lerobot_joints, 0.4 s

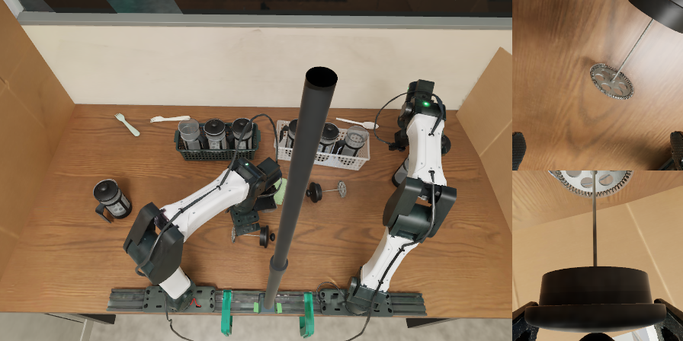R joints -15 111 110 -63 44 -107, 398 -483 265, 11 -76 -64, 97 -5 23, 71. L joints -45 91 73 -75 -9 27, 210 90 143, 7 15 -99, -93 -34 -12, 91. Camera -153 43 979, 53 0 -85, 2 -100 1
{"right_j1.pos": -15.1, "right_j2.pos": 111.0, "right_j3.pos": 109.7, "right_j4.pos": -62.9, "right_j5.pos": 44.1, "right_j6.pos": -107.5, "right_grip.pos": 77, "left_j1.pos": -44.7, "left_j2.pos": 90.8, "left_j3.pos": 73.2, "left_j4.pos": -75.1, "left_j5.pos": -8.8, "left_j6.pos": 26.8, "left_grip.pos": 100}

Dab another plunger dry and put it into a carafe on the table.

{"right_j1.pos": -15.1, "right_j2.pos": 110.5, "right_j3.pos": 109.6, "right_j4.pos": -62.9, "right_j5.pos": 44.1, "right_j6.pos": -107.5, "right_grip.pos": 33, "left_j1.pos": -60.4, "left_j2.pos": 115.7, "left_j3.pos": 94.2, "left_j4.pos": -84.6, "left_j5.pos": -11.0, "left_j6.pos": 33.9, "left_grip.pos": 100}
